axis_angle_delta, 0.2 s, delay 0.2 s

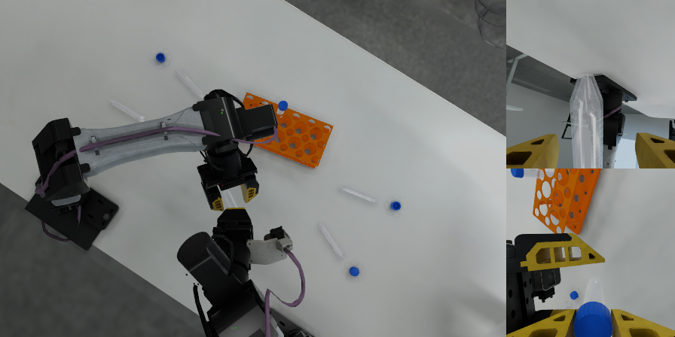R 174 -40 200, 55 29 -78, -62 -48 -61, 20. L 196 -13 156, -53 -49 -69, 78 -61 -17, 46. Camera 211 -50 971, 8 5 -100, 55 -84 0

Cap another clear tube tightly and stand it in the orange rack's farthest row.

right position: 0.6 0.2 0.6; rotation: -0.60 -0.13 0.79 4.4; gripper: 0.8
left position: 2.7 3.3 1.4; rotation: 0.57 -0.74 -0.36 5.3; gripper: 4.6
